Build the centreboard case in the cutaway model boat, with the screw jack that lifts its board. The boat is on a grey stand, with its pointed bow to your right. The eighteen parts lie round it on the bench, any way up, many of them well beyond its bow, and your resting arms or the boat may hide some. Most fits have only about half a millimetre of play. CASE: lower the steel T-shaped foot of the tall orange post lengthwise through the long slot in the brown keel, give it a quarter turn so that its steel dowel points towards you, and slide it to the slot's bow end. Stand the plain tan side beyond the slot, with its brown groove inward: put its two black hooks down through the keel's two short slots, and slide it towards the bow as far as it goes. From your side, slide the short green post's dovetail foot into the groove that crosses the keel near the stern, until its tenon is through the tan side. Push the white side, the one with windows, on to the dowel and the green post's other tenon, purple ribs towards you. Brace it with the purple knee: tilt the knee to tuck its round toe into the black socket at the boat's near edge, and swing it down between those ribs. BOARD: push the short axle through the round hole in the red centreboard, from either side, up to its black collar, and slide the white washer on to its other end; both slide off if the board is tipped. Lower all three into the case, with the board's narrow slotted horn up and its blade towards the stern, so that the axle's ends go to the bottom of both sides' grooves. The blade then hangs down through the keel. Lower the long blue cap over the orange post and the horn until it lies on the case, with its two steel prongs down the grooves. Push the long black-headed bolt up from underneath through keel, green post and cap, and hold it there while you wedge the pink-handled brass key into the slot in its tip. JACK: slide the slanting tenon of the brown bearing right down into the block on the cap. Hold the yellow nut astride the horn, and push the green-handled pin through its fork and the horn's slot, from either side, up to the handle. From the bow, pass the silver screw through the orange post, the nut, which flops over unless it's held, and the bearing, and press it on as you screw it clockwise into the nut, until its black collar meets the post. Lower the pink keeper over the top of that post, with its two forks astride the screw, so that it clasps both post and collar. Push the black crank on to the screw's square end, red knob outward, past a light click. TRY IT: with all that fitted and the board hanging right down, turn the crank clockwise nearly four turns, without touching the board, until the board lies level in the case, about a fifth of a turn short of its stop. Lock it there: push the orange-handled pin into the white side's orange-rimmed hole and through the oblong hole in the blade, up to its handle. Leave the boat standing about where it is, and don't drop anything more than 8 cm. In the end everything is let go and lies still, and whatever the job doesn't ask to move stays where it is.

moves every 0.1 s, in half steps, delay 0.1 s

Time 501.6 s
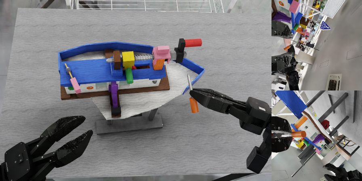C565 R544653316409508540466431436007e635597227 L489644291580473554541459418036e381621214

R398452459516500530494 L516510473496486469500
R400452459517500528494 L528500491497488475500e550564477
R400448459517500526494 L532486513498494487500e535540491
R402450462518502524494e462602474 L529482528
R411452464516504522494e457598473 L514482523
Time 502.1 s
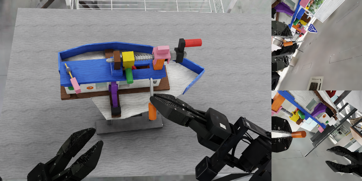C565 R518641306410479539482437424007e630615225 L495644288568460561539449423036e391637210

R424458470514506519494 L505488507
R439464477511504515494
R451474480508502512494
R475482491507502506494
R491494496
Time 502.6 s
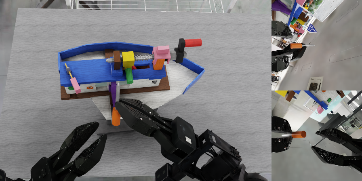C565 R502632300415464538487443419007e621633221 L496643290568459561539450423036e392637211

hold
hold
hold
L511494508500498500500
L522488515502496502500
L518486510
